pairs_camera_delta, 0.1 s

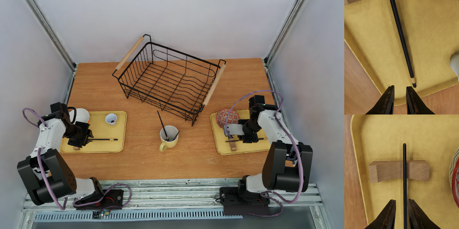R 307 106 946, -10 46 88, -7 -89 46, 14. L -365 108 941, 22 32 92, 24 -93 27, 14. Camera 951, -2 -49 -87

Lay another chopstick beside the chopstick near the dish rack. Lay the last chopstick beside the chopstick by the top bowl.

R: position x=-27 y=-9 z=-28 rotation rx=+1.3 ry=-9.5 rz=+4.7 grip=-1 | L: position x=+32 y=-9 z=-21 rotation rx=+9.7 ry=+0.9 rz=+10.3 grip=+5
